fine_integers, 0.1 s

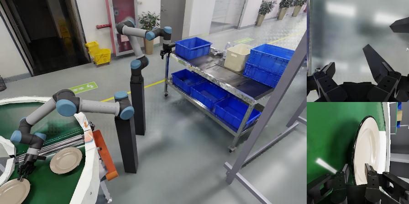R -528 -949 59, -7 -88 -48, -4 -48 88, 32. L 331 296 409, -2 -1 -100, -66 -75 2, 85. Camera 409 -1406 1165, -10 77 -62, 99 12 0
-52772,-94939,5884,20664,-813,-440,3213,33066,29569,40909,29244,-10984,-301,8493

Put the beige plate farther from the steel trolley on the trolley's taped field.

-52769,-95465,5201,20688,-838,-411,3212,33063,29570,40903,29244,-10984,-303,8495
